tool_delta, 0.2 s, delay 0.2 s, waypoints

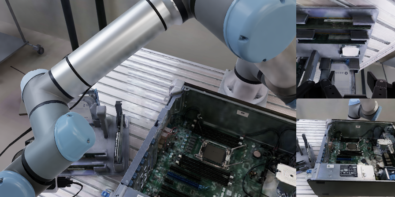R -233 630 406, -2 64 77, -100 0 -3, 64. Camera 725, 0 76 65, 100 0 0

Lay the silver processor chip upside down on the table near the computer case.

R507500517500500499501
